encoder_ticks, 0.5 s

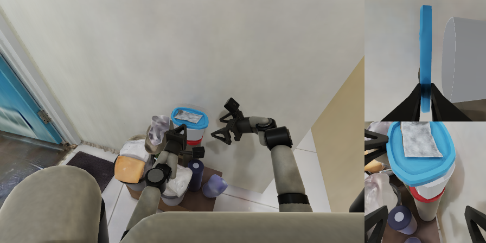R joints 13 6 2 -118 -30 27 -76, 544 -82 600, 40 74 -54, 87 -48 -2, 89. L joints 25 10 -12 -109 -95 -10 8, 537 54 603, 94 -35 0, 0 1 -100, 11. Torso joints 396. Base. Camera 65 62 1122, 70 0 -72, 0 -100 1
2201,2116,2075,701,1710,2350,1189,89,2329,2166,1907,808,971,1938,2137,11,396,0,0,2048

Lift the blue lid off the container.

2043,2151,1897,698,1553,2576,1129,90,2333,2167,1909,805,972,1937,2138,0,396,0,0,2048
